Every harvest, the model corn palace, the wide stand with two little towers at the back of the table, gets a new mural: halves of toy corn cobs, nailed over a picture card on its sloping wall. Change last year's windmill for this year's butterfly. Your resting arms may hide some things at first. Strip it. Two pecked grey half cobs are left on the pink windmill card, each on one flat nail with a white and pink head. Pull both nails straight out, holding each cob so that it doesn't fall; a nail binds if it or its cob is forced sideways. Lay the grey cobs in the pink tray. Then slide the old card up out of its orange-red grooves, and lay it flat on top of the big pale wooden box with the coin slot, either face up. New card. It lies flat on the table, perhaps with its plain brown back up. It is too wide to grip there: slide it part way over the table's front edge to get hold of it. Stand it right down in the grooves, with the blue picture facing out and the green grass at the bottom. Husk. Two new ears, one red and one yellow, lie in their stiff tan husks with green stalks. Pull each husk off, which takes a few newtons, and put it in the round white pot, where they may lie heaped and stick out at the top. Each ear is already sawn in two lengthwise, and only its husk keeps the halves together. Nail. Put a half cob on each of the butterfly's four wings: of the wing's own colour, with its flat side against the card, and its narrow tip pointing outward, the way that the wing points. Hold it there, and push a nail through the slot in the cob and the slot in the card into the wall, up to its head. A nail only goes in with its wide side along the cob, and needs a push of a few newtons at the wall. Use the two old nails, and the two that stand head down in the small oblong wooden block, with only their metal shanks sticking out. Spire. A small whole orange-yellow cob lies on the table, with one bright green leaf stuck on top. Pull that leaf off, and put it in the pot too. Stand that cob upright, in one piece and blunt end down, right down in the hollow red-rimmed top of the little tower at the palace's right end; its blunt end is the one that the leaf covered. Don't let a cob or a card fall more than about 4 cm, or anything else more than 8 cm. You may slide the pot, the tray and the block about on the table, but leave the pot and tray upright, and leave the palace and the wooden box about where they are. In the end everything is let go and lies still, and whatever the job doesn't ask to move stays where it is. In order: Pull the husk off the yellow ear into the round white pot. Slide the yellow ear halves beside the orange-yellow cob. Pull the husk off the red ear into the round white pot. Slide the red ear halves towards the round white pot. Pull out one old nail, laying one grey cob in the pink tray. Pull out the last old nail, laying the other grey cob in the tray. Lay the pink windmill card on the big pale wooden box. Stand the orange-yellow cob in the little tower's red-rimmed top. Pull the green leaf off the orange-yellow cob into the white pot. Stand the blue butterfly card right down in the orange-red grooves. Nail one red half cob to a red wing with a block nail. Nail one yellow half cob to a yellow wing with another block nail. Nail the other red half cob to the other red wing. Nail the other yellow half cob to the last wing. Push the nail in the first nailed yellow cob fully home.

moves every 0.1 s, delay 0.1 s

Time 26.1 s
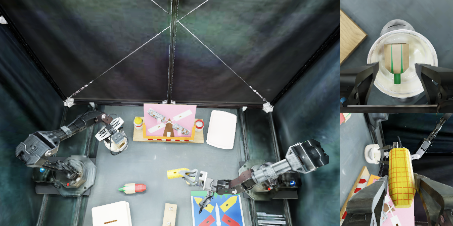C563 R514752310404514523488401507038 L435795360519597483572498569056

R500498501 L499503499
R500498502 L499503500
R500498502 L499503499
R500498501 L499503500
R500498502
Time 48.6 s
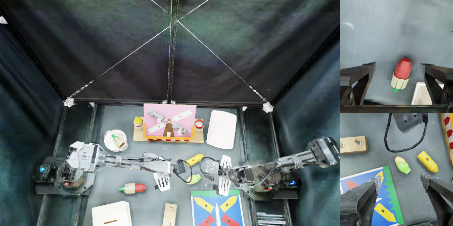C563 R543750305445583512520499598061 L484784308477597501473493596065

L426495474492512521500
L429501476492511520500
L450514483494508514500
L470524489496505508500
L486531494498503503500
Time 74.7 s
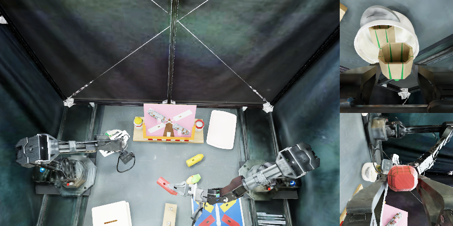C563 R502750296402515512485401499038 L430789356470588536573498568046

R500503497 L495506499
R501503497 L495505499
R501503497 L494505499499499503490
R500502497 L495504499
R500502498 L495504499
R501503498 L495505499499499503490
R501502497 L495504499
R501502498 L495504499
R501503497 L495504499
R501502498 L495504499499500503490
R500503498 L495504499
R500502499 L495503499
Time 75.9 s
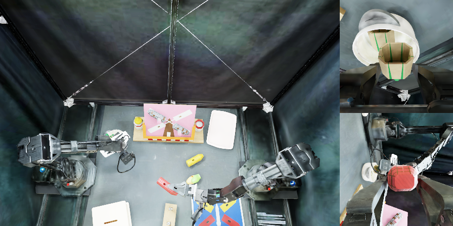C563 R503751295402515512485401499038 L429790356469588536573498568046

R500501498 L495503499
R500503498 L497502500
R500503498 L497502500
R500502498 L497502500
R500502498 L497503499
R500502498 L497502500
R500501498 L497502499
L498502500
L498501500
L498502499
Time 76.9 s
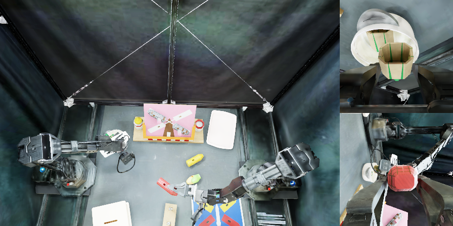C563 R503751295402515512485401499038 L429791356468588535573499568046

L498502499
L498501500
L498502499
L498502499
L498501499
L497501500499500501514
L498501499499500501511
L498501499499500501508
L498501499
L499501499
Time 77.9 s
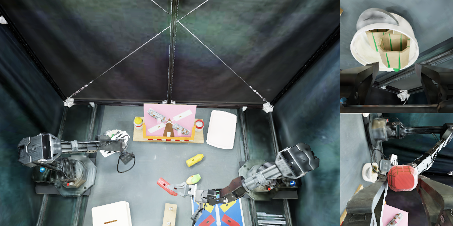C563 R503751295402515512485401499038 L429791356468588535573499568055

L498501499
L498501499
L499502499
L499501499
L498501499
L499501499
L499501499
L499502499
L499501499
L499501499
L498501499
L498501499
L498501499
L499501499
L498501499
L499487499
L499472499
L503460500
L505456501
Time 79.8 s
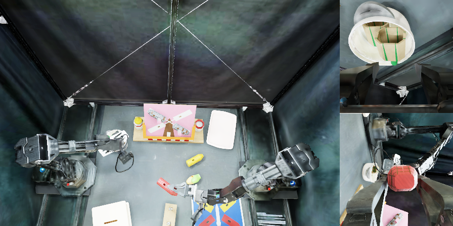C563 R503751295402515512485401499038 L428786356466588534573501568055

L516452496500499493500
L527449491499498489500
L543450480496497483500
L555453471494498479500
L561457463492498476500
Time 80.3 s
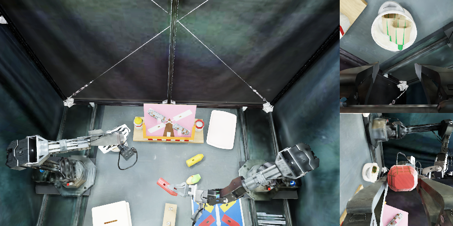C563 R503751295402515512485401499038 L437766352477592531570494571055

L561459458491498476500
L560461453489498477500
L558463451487499478500
L556463447486500479500
L555464444485500479500
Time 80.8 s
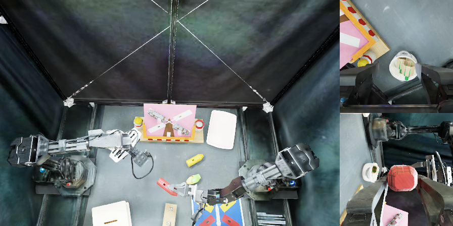C563 R503751295402515512485401499038 L462750334508598516562482576055

L552464440484501480500
L549465438482501481500
L546470437482501483500
L544475437482501485500
L538493449486501490500
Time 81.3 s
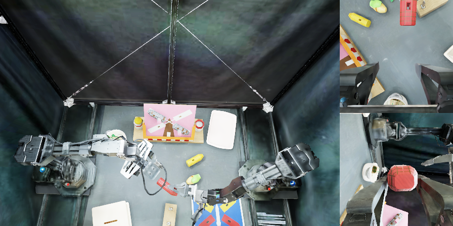C563 R503751295402515512485401499038 L482737310533594494557485581055

L532507462491501493500
L525520476495501496500
L519525484498501498500
L511519490
L505508493
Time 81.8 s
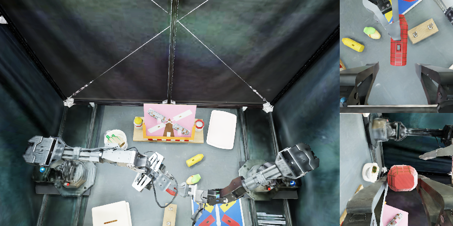C563 R503751295402515512485401499038 L493742299540590485557489582055

L502501494
L501499494
L501499494
L501499494
L501499495
L500499495
L500498495
L500498495
L501499495
L501497495
L501497495
L504505494
L507513493499501499500
L506511493
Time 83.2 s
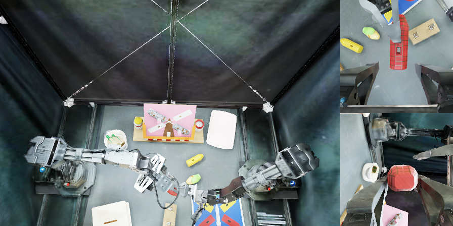C563 R503751295402515512485401499038 L495745299540591485557489582055

L506510492498502498500
L506510491498502498500
L507510492
L504505493
L504505493
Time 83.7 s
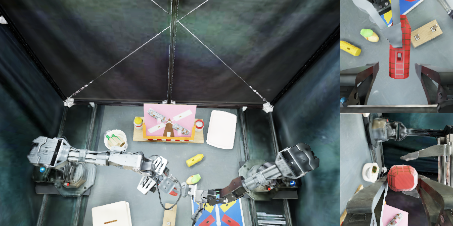C563 R503751295402515512485401499038 L497751298540590484556489582055

L504505492499502498500
L504505491498502498500
L504505492
L504505492
L503503493
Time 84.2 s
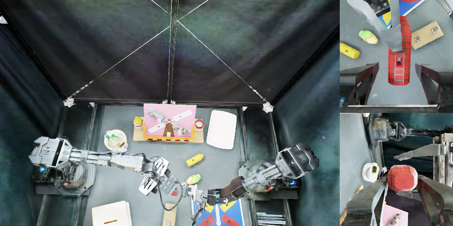C563 R503751295402515512485401499038 L499754297541590483557490582055

L502500494
L501499493
L501499494
L501498494
L501498494
L501498494
L500498494
L501497494
L501497494
L501497494
L501497494
L501498494
L500498495
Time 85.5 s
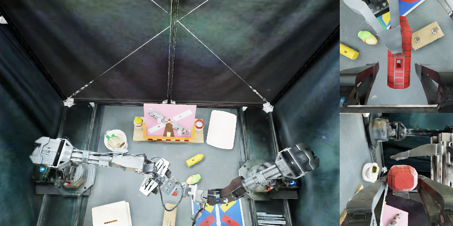C563 R503751295402515512485401499038 L499756296541590482557490581055

L500498497
L501498498
L500498498
L501498498
L501498498
L500498499
L501498498
L500498498
L500498498
L500498498
L501498498500500499460
L500498498500500499460
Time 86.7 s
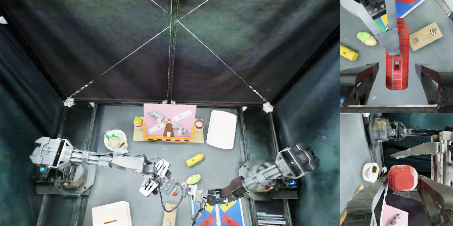C563 R503751295402515512485401499038 L499755295541589482558490581049

L500498499500500499460
L500499499500500499469
L500499500500500499469
L500497500500500499469
L500498499
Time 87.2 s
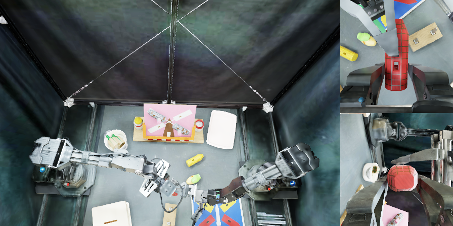C563 R503751295402515512484401499038 L500756295541589482558490581031

L500497499
hold
L500498500
L500498500
L500497500
L500498499
L500498500
L500498500
L500497499
hold
L500498499
hold
L500497499
L500498500
R500500500500500500525 L500498499
R500499500500500500525 L500497500
R500499500500500500521 L500497499
L500498499
L500498499
L500497499
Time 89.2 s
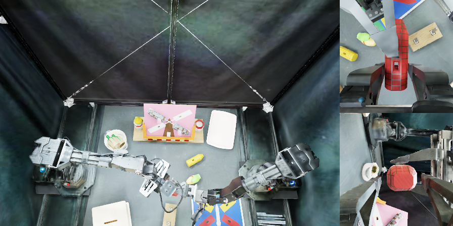C563 R503751295402515512485401498061 L500756295541589482558490581031

L500498500
L500498499
L500498499
L500497500
L500497499
L500498499
L500497500
L500498499
L500497499
L501497500
L501496499
L500497500
L500497499
L501498500
R514498498 L500498500
R529495496 L500497499
R540495495 L500498499
R543497494 L500498499
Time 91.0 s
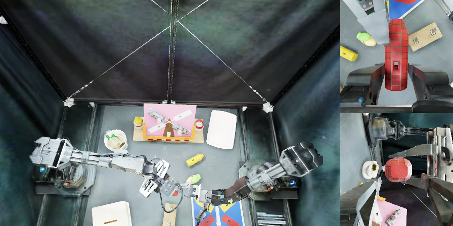C563 R508749294402515513485401499061 L499756295541589482558490581031

R537498515490510498500 L500497500
R530500534481520496500 L500497499
R523503546475527494500 L493501509500482501490
R519507546472528493500 L486504519500465502490
R517507540469528493500 L481505525501456501490
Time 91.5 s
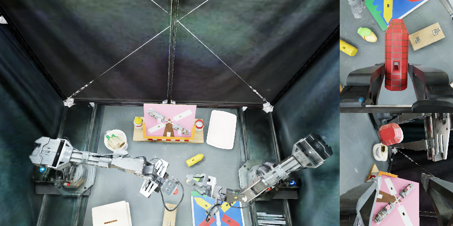C563 R523748304408524530483404524061 L498757297541590487546492588031

R517507536468528494500 L481504527502455500490
R518508526467526494500 L482505527502455500490
R518509518466525494500 L482505527502454500490
R519508508464523494500 L482507528501454501490
R519507500463522494500 L483508527501454501490
